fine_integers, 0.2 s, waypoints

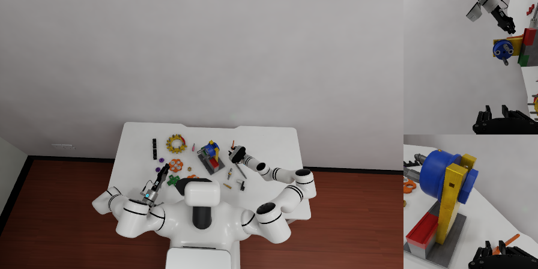R 472 -151 106, 64 40 -65, 72 -61 34, 20. L 302 195 239, 91 -40 8, 8 -2 -100, 27. Camera -157 -18 1373, 50 3 -87, 4 -100 -2
47159,-15069,10569,-24594,-13751,-12909,1985,30150,19461,23938,-9296,14319,-15438,2721

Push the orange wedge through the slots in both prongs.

47695,-16050,8069,-26140,-9565,-12933,1892,30226,19464,23891,-9354,14363,-15399,2752
